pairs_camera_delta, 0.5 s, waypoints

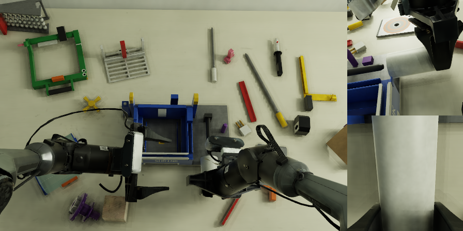R 88 171 819, -29 41 86, 96 12 26, 41. L -23 106 776, 89 13 43, -5 98 -19, 98. Camera 849, 4 -42 -91

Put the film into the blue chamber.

R: position x=+0 y=-6 z=-1 rotation rx=-0.6 ry=-0.1 rz=+0.2 grip=-4 | L: position x=+0 y=+0 z=+0 rotation rx=-0.1 ry=+0.0 rz=+0.0 grip=+1
